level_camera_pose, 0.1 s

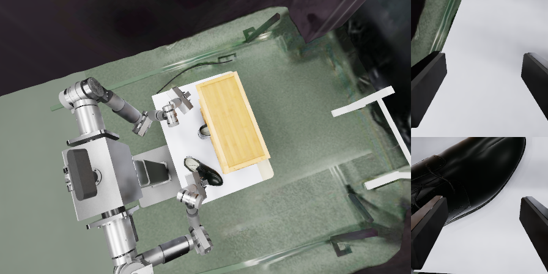R -6 1202 -57, 31 94 14, 36 2 -93, 48. L -108 1195 456, 22 83 51, 63 27 -73, 48. Camera 1358, 1 99 17, 100 -1 0
R498801236531594514536502407048 L473799364522583551563527427048

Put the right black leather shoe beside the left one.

R497801239531594513532503405048 L473799364522583550563527427048
